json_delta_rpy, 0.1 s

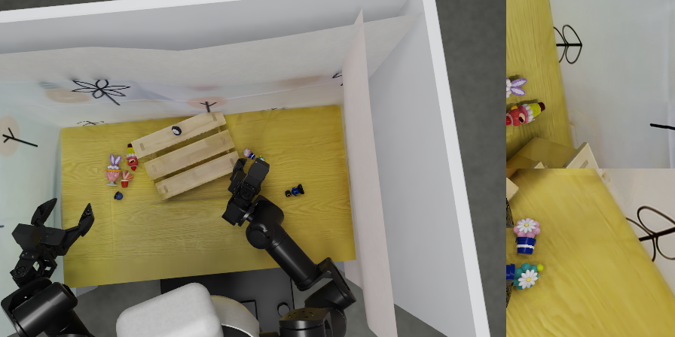R 443 -167 70, 55 -21 -81, -56 -81 -17, 43. L 375 340 236, 79 -21 -58, -24 -97 2, 92. Camera 273 -161 1349, 12 -1 -99, -10 -99 -1

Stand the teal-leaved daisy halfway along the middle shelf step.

{"right": {"position": {"x": -1.5, "y": -3.0, "z": -2.5}, "rotation": {"roll": 2.7, "pitch": 2.8, "yaw": -0.7}}}
